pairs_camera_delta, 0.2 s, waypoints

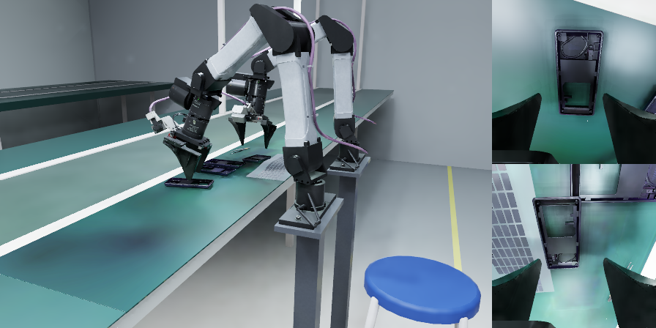R 26 -68 1373, -15 99 3, -92 -15 36, 80. L -143 18 1119, -38 88 27, 17 -22 96, 79. Camera 348, 0 -97 -26

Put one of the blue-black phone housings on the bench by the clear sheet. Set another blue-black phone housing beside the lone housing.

R: position x=+13 y=+22 z=+0 rotation rx=-0.5 ry=+1.5 rz=-3.3 grip=+1 | L: position x=-3 y=+1 z=+3 rotation rx=+2.0 ry=+1.3 rz=+1.4 grip=+1
